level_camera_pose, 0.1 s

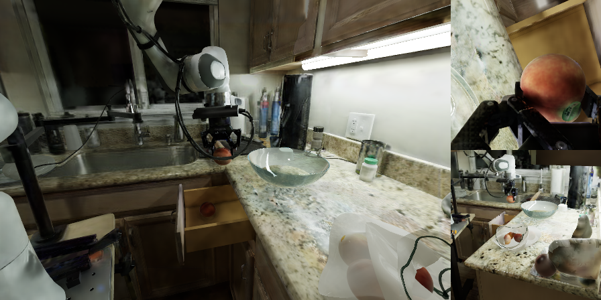R -10 224 604, 8 99 -8, -98 9 17, 63. Camera 350, 0 31 95, 100 1 0
R497556401508599492402509517063

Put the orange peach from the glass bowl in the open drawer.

R486572398507599489400507495063
